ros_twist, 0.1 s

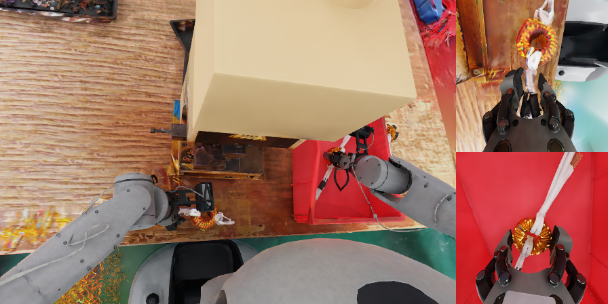R 366 -369 36, 44 -6 -90, -23 -97 -5, 76. L 206 141 59, -3 -43 -90, -100 -7 6, 26. Camera 151 196 880, 26 -22 -94, -6 -97 22

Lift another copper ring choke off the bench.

right_twist: {linear: {x: 0.003, y: 0.001, z: -0.028}, angular: {x: 0.00, y: 0.00, z: 0.00}}
right_gripper: {position: 0.034}
left_twist: {linear: {x: 0.010, y: 0.002, z: -0.020}, angular: {x: -0.04, y: 0.02, z: 0.01}}
left_gripper: {position: 0.000}
